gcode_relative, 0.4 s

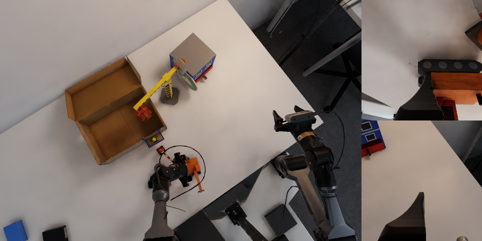R 193 -366 217, 72 -32 -61, -37 -93 5, 77. L 219 54 33, -16 -47 -87, 95 -31 -1, 62. Camera 270 65 1088, 13 -9 -99, -56 -83 0

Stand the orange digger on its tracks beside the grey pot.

T1 G91 G1 X0.0 Y0.0 Z0.0 A0.0 B0.0 C0.0 S76.7
T2 G91 G1 X0.3 Y0.7 Z11.4 A-0.2 B0.1 C0.2 S20.5
